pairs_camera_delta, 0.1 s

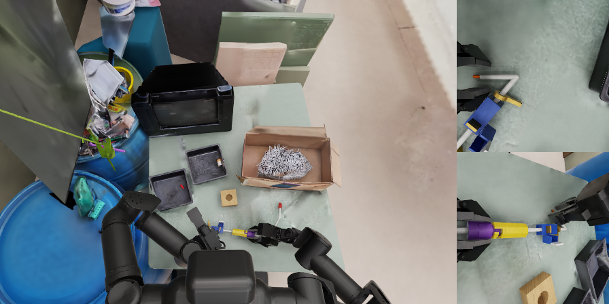R 101 353 1257, -71 17 69, 16 -91 38, 26. L -88 366 1250, -9 27 96, 84 -49 22, 31. Camera 1314, 2 -38 -92

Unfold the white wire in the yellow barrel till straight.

R: rotation rx=+0.0 ry=-0.1 rz=+0.1 grip=-26 | L: position x=-1 y=-1 z=+2 rotation rx=-0.4 ry=-0.1 rz=-0.5 grip=-31
